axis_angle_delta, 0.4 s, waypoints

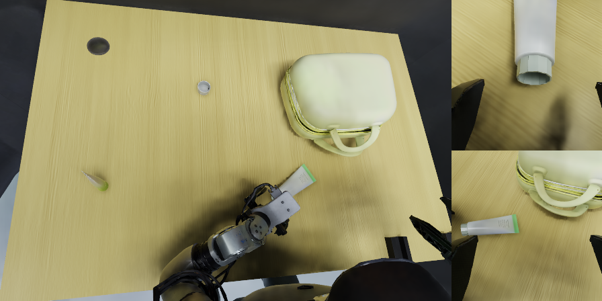R 175 -276 281, 75 33 -57, 39 -92 -3, 82. L 207 -53 54, 42 -62 -66, -82 -57 1, 82. Camera 146 206 715, 28 -19 -94, -1 -98 19

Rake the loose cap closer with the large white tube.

left position: 0.2 -0.3 0.6; rotation: -0.77 -0.58 -0.27 1.5
